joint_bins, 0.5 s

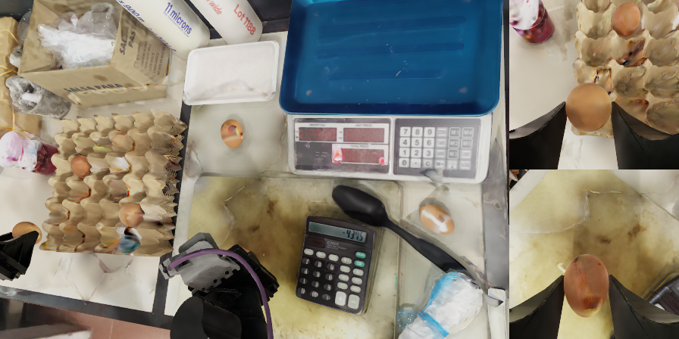R joints 53 87 46 6 12 9, 271 78 113, 65 52 -56, 61 -79 -1, 40. L joints 61 91 59 -12 49 38, 287 518 156, 89 6 -46, 5 -100 -4, 42. Camera 290 -200 744, 19 38 -90, 8 -92 -37

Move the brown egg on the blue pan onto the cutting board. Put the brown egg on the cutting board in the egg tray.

130 134 124 138 129 129 83 129 131 122 139 130 127 90
